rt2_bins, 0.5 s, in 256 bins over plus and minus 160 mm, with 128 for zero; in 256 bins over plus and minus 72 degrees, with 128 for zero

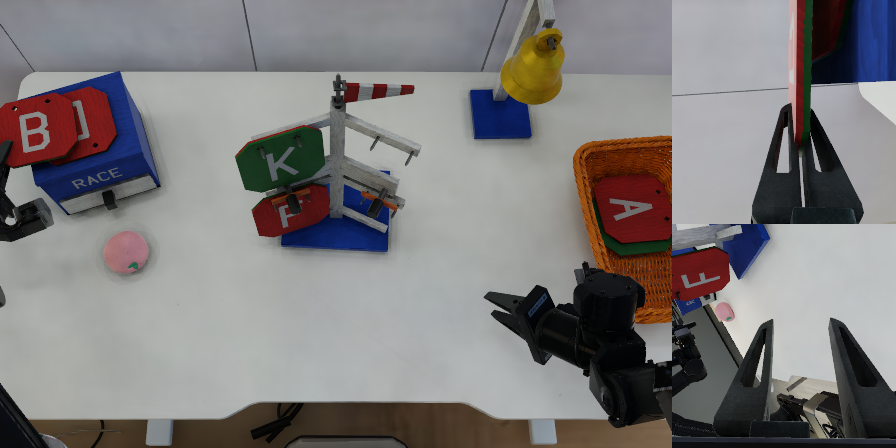R 277 -203 103, 51 60 -61, -48 -40 -78, 36. L 507 497 148, 97 -23 -10, -10 3 -99, 6. Camera 39 25 1035, 36 0 -93, -1 -100 0

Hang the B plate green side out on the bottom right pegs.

0 128 128 128 128 128 128 135 138 88 166 102 136 132 255
